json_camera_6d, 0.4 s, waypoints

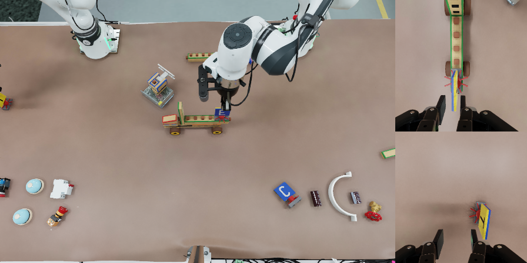R -894 -187 1030, 1 34 94, -100 6 -1, 43. L 100 -105 893, 1 35 94, -1 -94 35, 24. Camera 1038, -2 -35 -94
{"right": {"position": [-0.894, -0.187, 1.030], "rotation": [0.063, 0.937, -0.343, -0.998, 0.061, -0.015], "gripper": 0.043}, "left": {"position": [0.100, -0.105, 0.893], "rotation": [-1.000, 0.015, 0.009, -0.011, -0.937, 0.350], "gripper": 0.024}}

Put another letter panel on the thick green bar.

{"right": {"position": [-0.935, -0.180, 1.046], "rotation": [-0.010, 0.940, -0.342, -1.000, -0.002, 0.022], "gripper": 0.042}, "left": {"position": [0.100, -0.105, 0.893], "rotation": [-1.000, 0.015, 0.007, -0.012, -0.936, 0.350], "gripper": 0.024}}
